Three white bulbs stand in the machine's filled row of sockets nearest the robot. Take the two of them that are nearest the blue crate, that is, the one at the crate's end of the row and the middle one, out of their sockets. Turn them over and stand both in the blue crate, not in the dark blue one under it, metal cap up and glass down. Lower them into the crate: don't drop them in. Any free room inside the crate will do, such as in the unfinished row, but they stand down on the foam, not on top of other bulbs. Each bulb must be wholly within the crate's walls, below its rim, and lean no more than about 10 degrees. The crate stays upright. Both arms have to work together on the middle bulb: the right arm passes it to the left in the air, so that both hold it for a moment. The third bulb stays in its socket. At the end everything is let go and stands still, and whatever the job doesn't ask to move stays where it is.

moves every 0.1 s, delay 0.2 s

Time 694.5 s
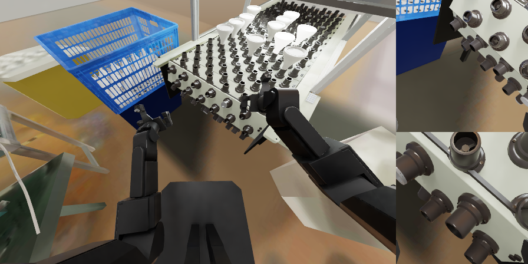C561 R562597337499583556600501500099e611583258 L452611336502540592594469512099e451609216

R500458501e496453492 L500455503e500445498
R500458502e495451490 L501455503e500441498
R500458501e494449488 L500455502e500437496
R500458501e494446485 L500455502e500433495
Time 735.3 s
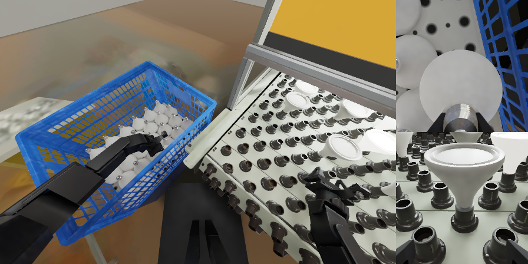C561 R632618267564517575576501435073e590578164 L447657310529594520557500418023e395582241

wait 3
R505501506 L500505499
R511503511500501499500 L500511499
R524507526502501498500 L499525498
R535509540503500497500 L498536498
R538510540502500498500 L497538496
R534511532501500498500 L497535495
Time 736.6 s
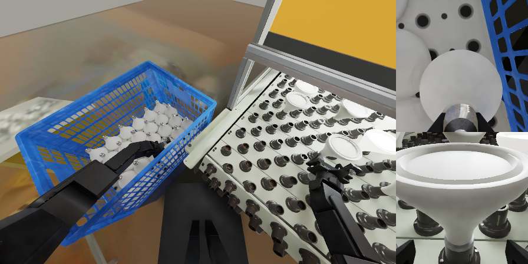C561 R651626286565513575575499434073e601586184 L447677309529594520558500418023e402587245

R516506520 L500514498
R513507517 L499514498
R509506514 L499512498
R507505512 L498510499
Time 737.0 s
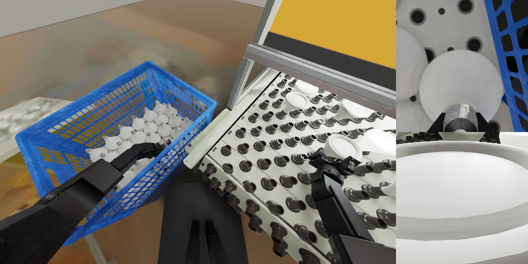C561 R658628293566512574575499434073e605588191 L447683309529594520557500418023e405588247

R503502508 L499505499
R500502505 L499503499
R498501503 L499503498
R498501503 L499503498
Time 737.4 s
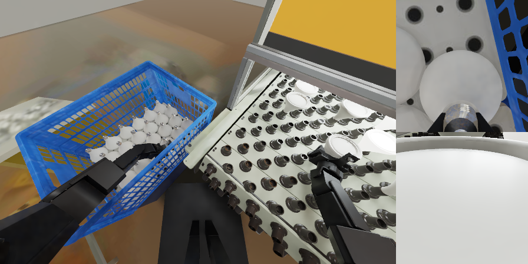C561 R660629295566512574575499433073e607589195 L447684309529594520557500418023e406589248

R498501503 L499503498
R498501503 L499503498
R498501503 L499503498
R498500502 L499503498
L499503498
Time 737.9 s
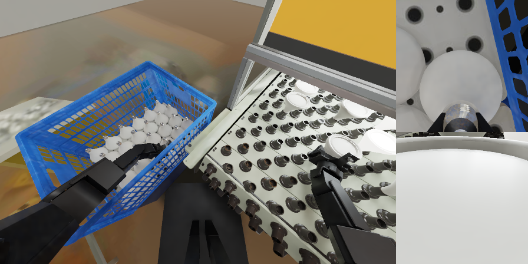C561 R660629296566512574575499434073e607589195 L447684309529594520557500418023e406589248

L499503498
L499503498
L499503498
L499503498
R499500500501500500460 L499503498500499500536
R500499500501500500460 L498503497500499500536
R502499499500501500460 L498503496499500501531
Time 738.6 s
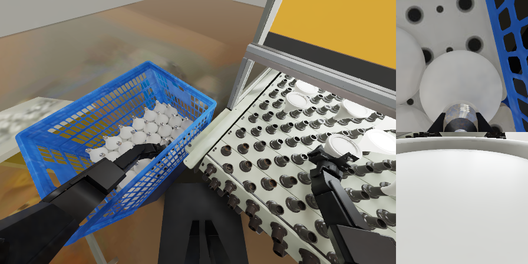C561 R660629296565512575575500434058e607589195 L447685310529593521558500418027e406589248

R503497499501501499460 L499501497499500500510
R502497500501501499460 L500501497
R502498500500501500460
R501498501
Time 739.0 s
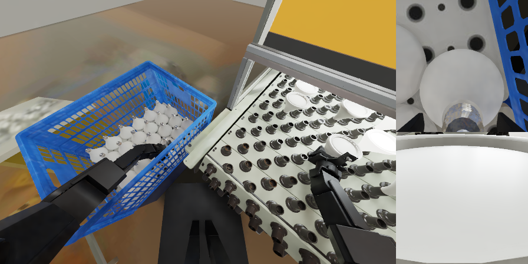C561 R659629297565512575576500434056e607589195 L447685309529594520558500418057e406589248

R500497501
R500498501
R500498501
R500498501
R500498501
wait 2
R500492500 L499494500
R500485500 L499490500
R500476498 L496478502
R499467498 L495469500
R492467491502498498490 L487457501
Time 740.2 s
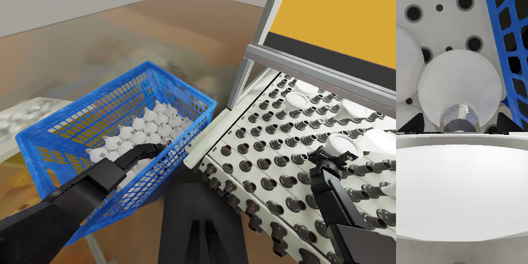C561 R659628297566515574574500433054e607588194 L449683308529594518557498418057e404588247

R487472484501498498490 L488450502
R475476468 L492445503504501498500
R465473459 L494444503505501496500
R451473457501497502490 L492445501507501494500
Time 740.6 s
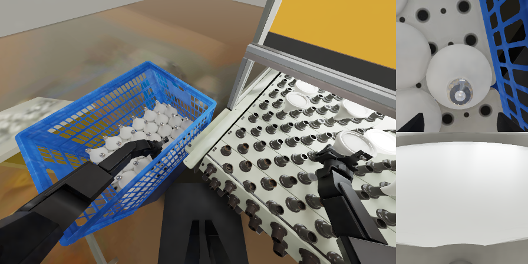C561 R656616292566513574575500434053e605584185 L445666308529594519558498419057e396583241

R447472461502496504490 L491446501508501492500
R442468477505492509490 L490446500508501492500
R438469490506488514490 L490446501508500492500
R435472505507485518490 L492445500509501490500
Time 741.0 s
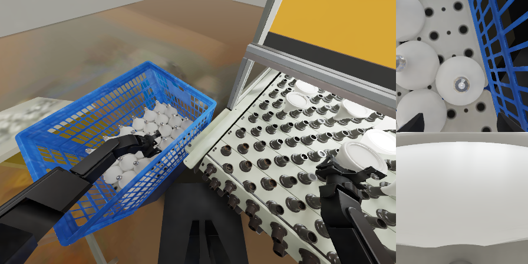C561 R636608277561517578578507438053e598579169 L443647308539588526558498418057e388576234

R434476513508483520490 L492446499509501490500
R433478517508482521490 L494447498509500490500
R436479515507483521490 L497447499511501489500
R436480514507483521490 L501447497512501486500
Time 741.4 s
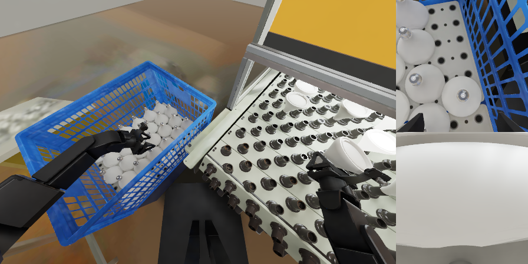C561 R611600282536522591583536458053e594575163 L441626308553577536558498419057e380567227

R435481515507483522490 L502447497512500485500
R435481516507483522490e490514509 L504448496512500484500
R435478519508483522490e488520514 L508448497513501483500
R437477519509484523490 L512452494514501483500
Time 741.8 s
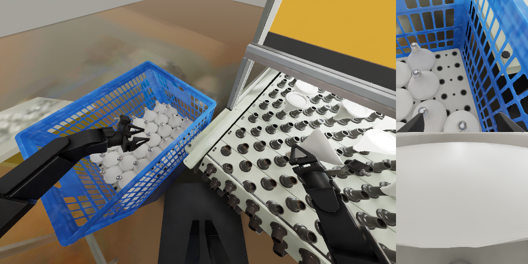C561 R588596287509523597576561479053e593577165 L443608308567557547558498419057e377561220

R437478518508484522490 L517454493514500482500
R437480517508484522490 L527462488513501482500
R435479517509483523490 L537466485514501480500
R437484517506483522490 L543476481512501482500
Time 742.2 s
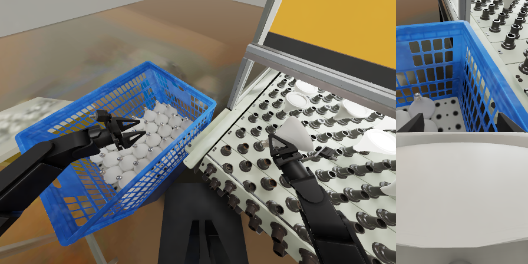C561 R559586296477508597551586505053e589587175 L449588306579523556558499419057e379563212

R438487518505483522490 L545483480511500484500
R437486518506483523490 L545486480510500485500
R437487518506484522490e467524538 L545488480509501486500
R440489517505484521490e466521537 L540491481508502488500
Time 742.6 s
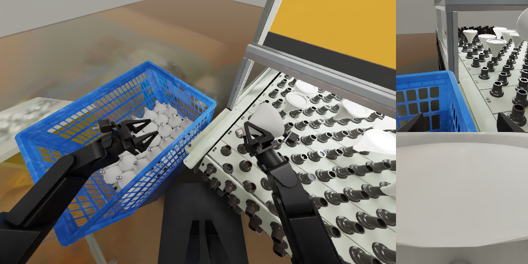C561 R534578302454486588517596524053e581598188 L466581300581494559559500419057e390577206

R442489516504485521490 L535492484506501489500
R452493514504488516490 L527495487504501492505
R459495511503489514490 L523495488504501493505
R473500507500492509490e494504522 L515496492503500496500
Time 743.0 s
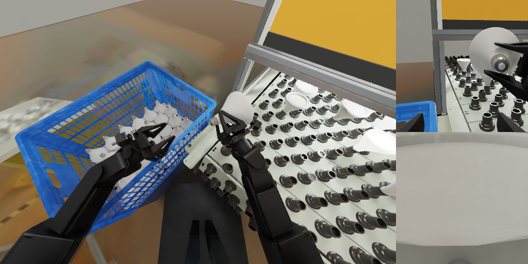C561 R512572309444464574484593533053e570606203 L480578295579476556558500419059e402588202

R482501504500495505490e501502516 L510496494501501497500
R490501500500497502490 L505497495
R496501499 L502498497
R499501498 L502498498
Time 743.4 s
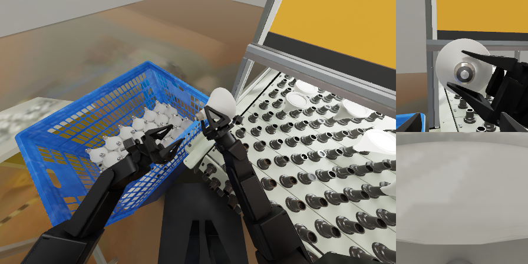C561 R504572311442458570473591531052e566608210 L484578293578471556558500418061e407591201

R499500498 L502498498
R499500498 L502498498
R499500498 L501498498
R499500498 L501499499
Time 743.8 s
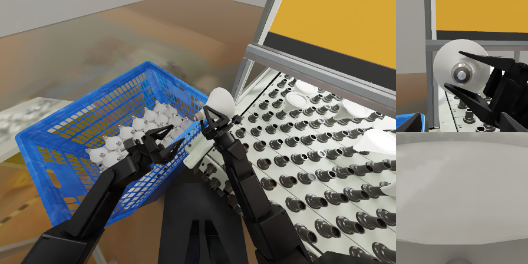C561 R504572311442458570472591531052e566608211 L484578293578471555558500418061e407591201

hold
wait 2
L507498504
L514496509
L526491518500500499496
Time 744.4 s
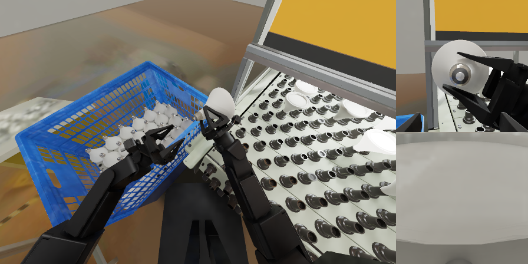C561 R503572311442458570472591531052e566608211 L485578293579472555557500418061e409593203

L534487527500500500500
L532486525501500499491
L526489519501500499493
L517495514500500500492
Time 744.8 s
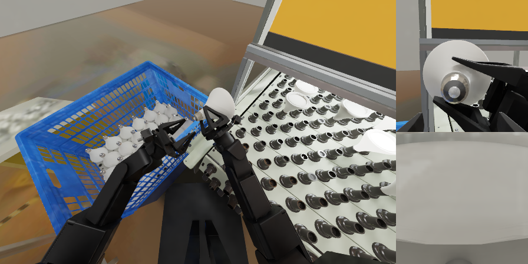C561 R503572311442458570472591531052e566608211 L497573300579472555557500418054e416598210

L512497512
L505499509
L501501506
L499502504
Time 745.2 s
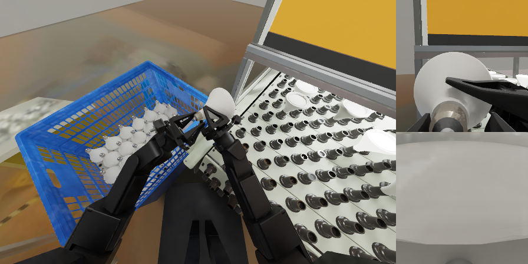C561 R503572311442458570472591531052e566608211 L502572303579471554556500417046e421602215

L499502504
L499502504
L499502504
L499501503
L500499502
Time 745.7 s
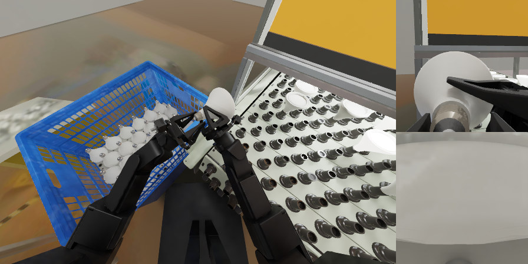C561 R503572311442458570472591531052e566608211 L503572304579472554557499418046e421602216

hold
hold
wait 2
L500500500500500500460
L500500500500500500460
